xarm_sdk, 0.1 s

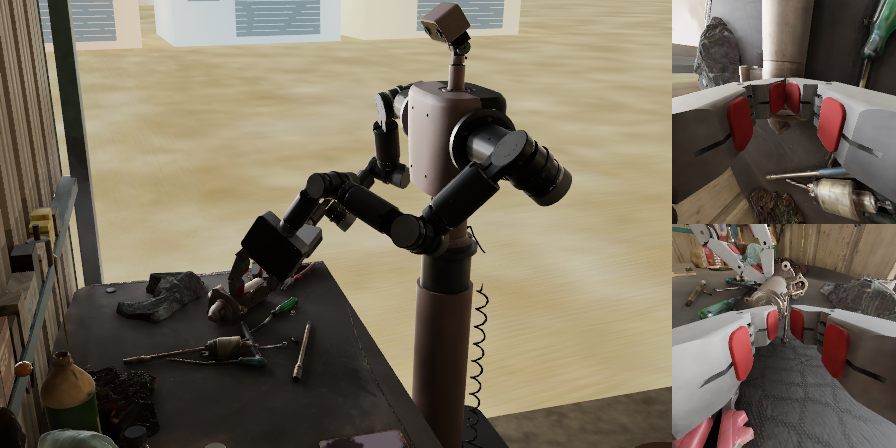R 499 -134 35, 63 74 -25, 76 -65 1, 22. L 579 16 55, 42 -40 -81, -59 56 -58, 11. Base. Camera 751 1660 856, -24 -91 -34, -97 25 0
right.set_servo_cartesian([499.2, -134.2, 34.7, 178.3, -75.4, 51.3])
right.set_gripper_position(177)
left.set_servo_cartesian([578.7, 16.0, 54.9, -144.4, -0.1, -133.6])
left.set_gripper_position(87)
base.move(0.0, 0.0, 0.0)

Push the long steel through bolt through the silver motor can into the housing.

right.set_servo_cartesian([497.4, -133.2, 31.0, 179.0, -75.3, 50.6])
right.set_gripper_position(182)
left.set_servo_cartesian([576.2, 15.8, 52.2, -145.1, -0.2, -133.5])
left.set_gripper_position(86)
base.move(-0.1, 0.0, 0.0)
